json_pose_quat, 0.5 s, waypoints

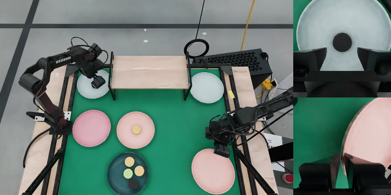R -134 -322 55, -56 20 -81, -76 27 59, 6. L 249 312 60, -2 0 -100, 72 70 -2, 58. Camera -281 8 1018, 41 0 -91, 0 -100 0
{"right": {"position": [-0.134, -0.322, 0.055], "rotation": [0.179, 0.548, -0.777, -0.254], "gripper": 0.006}, "left": {"position": [0.249, 0.312, 0.060], "rotation": [0.012, -0.390, -0.921, 0.004], "gripper": 0.058}}

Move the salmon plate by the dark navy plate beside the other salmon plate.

{"right": {"position": [-0.063, -0.272, 0.048], "rotation": [0.096, 0.304, -0.912, -0.259], "gripper": 0.000}, "left": {"gripper": 0.059}}
